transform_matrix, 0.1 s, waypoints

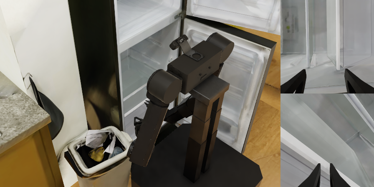R 404 -110 399, 100 0 -4, 3 -71 70, 13. L 295 89 449, 91 -38 -14, -15 0 -99, 54. Camera -719 1069 2010, 52 -51 -69, -71 -71 0
right matrix: 0.030 0.028 0.999 0.404 0.699 -0.715 -0.001 -0.110 0.714 0.699 -0.041 0.399; gripper: 0.013
left matrix: -0.377 -0.146 0.915 0.295 -0.924 0.002 -0.381 0.089 0.054 -0.989 -0.136 0.449; gripper: 0.054

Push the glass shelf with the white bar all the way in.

right matrix: 0.032 0.041 0.999 0.412 0.700 -0.715 0.007 -0.112 0.714 0.698 -0.052 0.395; gripper: 0.015
left matrix: -0.381 -0.148 0.913 0.295 -0.923 0.001 -0.385 0.090 0.056 -0.989 -0.136 0.449; gripper: 0.055
